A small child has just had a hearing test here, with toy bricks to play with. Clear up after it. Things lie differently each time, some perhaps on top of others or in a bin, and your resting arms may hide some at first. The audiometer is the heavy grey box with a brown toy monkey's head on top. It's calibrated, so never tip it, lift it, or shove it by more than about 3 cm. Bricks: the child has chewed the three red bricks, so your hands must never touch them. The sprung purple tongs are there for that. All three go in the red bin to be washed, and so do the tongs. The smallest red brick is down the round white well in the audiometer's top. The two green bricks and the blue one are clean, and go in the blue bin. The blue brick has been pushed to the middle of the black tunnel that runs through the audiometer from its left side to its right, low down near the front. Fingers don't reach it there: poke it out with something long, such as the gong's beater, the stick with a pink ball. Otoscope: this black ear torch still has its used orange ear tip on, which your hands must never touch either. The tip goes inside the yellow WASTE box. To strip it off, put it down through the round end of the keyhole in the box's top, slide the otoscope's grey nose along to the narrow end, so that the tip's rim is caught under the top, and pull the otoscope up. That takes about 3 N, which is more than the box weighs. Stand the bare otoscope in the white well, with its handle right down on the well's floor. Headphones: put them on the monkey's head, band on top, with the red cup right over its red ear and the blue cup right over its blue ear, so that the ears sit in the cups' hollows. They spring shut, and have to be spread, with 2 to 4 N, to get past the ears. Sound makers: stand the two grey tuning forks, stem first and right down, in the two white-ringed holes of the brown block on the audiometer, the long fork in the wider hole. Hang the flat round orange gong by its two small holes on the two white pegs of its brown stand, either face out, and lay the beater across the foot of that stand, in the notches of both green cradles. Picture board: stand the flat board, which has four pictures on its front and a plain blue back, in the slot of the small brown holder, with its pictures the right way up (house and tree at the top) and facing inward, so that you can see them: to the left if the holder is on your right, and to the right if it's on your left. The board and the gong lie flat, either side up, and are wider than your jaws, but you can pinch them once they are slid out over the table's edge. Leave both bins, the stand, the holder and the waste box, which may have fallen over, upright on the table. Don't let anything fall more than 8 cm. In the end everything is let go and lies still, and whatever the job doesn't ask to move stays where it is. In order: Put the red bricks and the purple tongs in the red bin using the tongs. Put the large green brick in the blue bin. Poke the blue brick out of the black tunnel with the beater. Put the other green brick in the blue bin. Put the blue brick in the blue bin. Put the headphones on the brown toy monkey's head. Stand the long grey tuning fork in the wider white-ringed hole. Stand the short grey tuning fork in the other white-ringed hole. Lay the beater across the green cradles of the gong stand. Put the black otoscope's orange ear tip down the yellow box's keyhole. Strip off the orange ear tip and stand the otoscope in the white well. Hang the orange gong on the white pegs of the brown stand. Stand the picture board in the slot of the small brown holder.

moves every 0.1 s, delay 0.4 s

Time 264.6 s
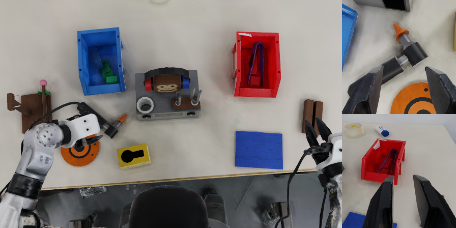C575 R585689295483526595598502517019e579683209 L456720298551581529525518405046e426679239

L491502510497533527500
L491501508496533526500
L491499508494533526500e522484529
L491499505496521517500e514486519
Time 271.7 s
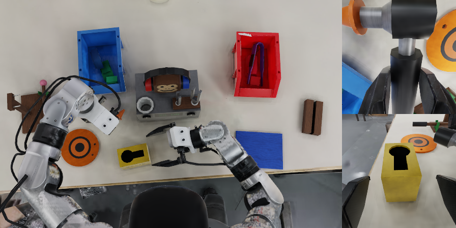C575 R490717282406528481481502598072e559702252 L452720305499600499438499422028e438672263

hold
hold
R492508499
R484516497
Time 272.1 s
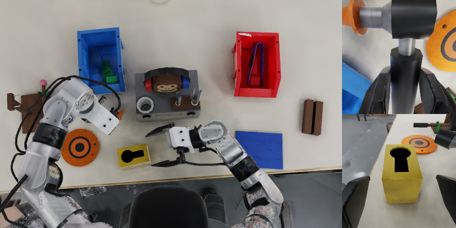C575 R490717282406527481481502598072e558702252 L452720305499600499438499422028e438672263

R483521498501500500500
R486521499
R488519499
R489517498
R494511499
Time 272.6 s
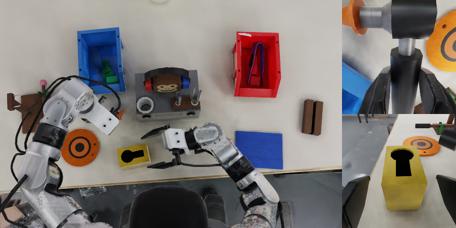C575 R486719281406526480480502598072e556703252 L452720305499600499438499422028e438672263

R497506500
R499503500501500499462
R499502500501500499462
R499502499501500499476
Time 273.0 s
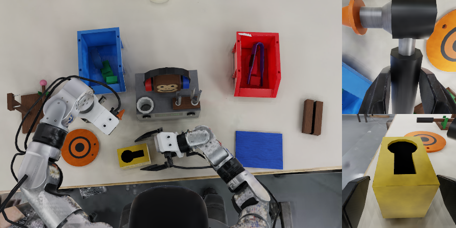C575 R482724280406526480480502598072e552705252 L452720305499600499438499422028e438672263

R499502499501500499487
R499501499501500499487
R500501499500499500487
R500489499
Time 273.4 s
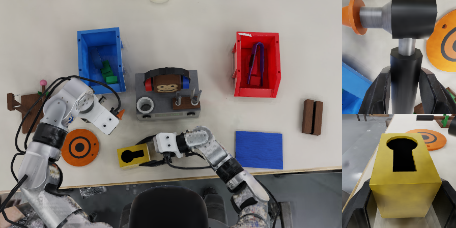C575 R482725280406527480480502598048e551705252 L452720305499600499438499422028e438672263

R501476500
R500465500
R499459502
R499471503
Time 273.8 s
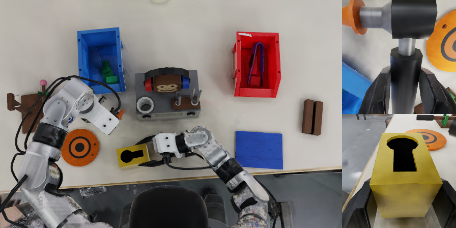C575 R482725280406527481480501598048e552705252 L452720305499600499438499422028e438672263

R500484502
R501493503
R501494504
R501495504
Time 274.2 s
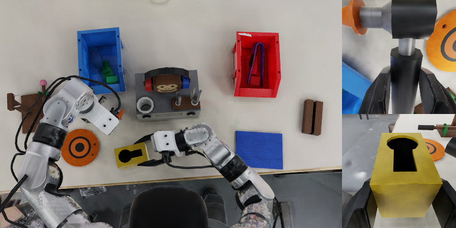C575 R482716279407529479478502598048e554703253 L452720305499600499438499422028e438672263

R501495504
R501496503
R501497502
R501498501
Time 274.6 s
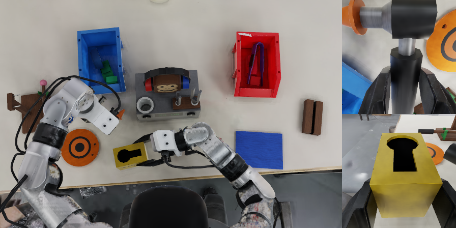C575 R481715279406528479478502598048e554703254 L452720305499600499438499422028e438672263

hold
hold
hold
hold
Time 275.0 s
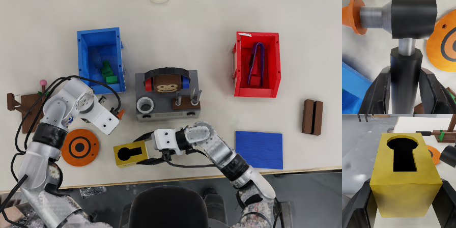C575 R482713280406527480479501598048e555703254 L452720305499600499438499422028e438672262

R513502509503515499490 L508494493497489490490
R527504518506530499490 L516489486494477480490
R536503523508539498490 L525484480489470473490
R536499525510540498490 L530482479486469472490
R523497518508526498490 L531480479482469473490e492491490
R510497509505512499490 L530480478478469474490e493490491
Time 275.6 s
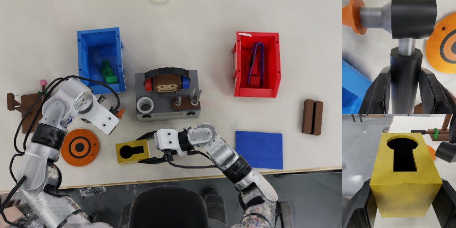C575 R485714282404528490490501599048e557703251 L453719304504600498444501417028e437672261

R502498504503502499490 L530480477474471475490
L530482476471473476490
L528479477469475477490
R501502499 L526477478468476477490
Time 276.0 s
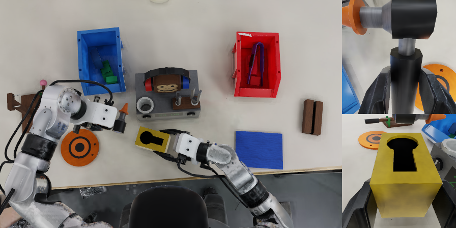C575 R495715288409529530529493595048e564705238 L461712297537593491480499402028e433670257

L525476478465479478490
L523475477464482478490
L522475478462485479490
L520476478461487479490
